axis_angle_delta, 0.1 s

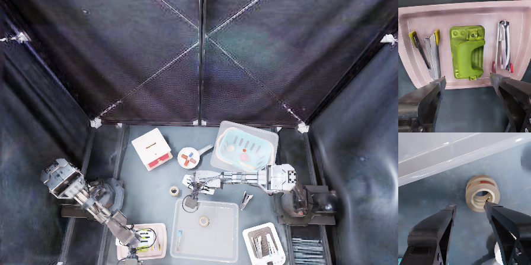R 57 -5 49, 1 1 -100, 34 94 2, 36. L -173 250 69, 1 0 -100, -7 100 0, 61. Camera -222 1 1250, 44 0 -90, 2 -100 1

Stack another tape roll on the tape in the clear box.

right position: 0.0 -0.5 -1.7; rotation: -0.98 0.12 -0.18 1.0; gripper: 3.6
left position: 0.0 0.0 0.0; rotation: -0.61 0.56 0.55 0.1; gripper: 6.1
